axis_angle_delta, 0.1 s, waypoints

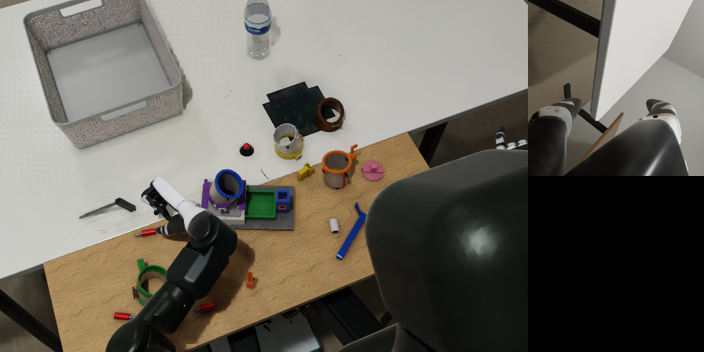R 379 -519 117, 78 -43 -46, 57 19 80, 61, tips -19 32 218, -12 107 212, -21 60 145, -42 70 137, -64 81 133. L 519 210 39, 14 50 -85, 98 -20 5, 28, tips 24 92 185, 17 142 182, 26 99 132, 45 106 120, 66 117 112. Camera -4 184 1107, 44 -18 -88, -38 -93 0

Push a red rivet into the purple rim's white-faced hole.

right position: 0.1 0.0 0.1; rotation: -0.96 -0.23 -0.17 0.6; gripper: 6.9; thumb: 0.0 0.1 0.0; index: 0.0 -0.2 0.0
left position: -1.1 -0.3 -1.1; rotation: 1.00 0.04 -0.01 1.0; gripper: 2.6; thumb: 0.0 0.0 0.0; index: 0.0 0.0 0.0
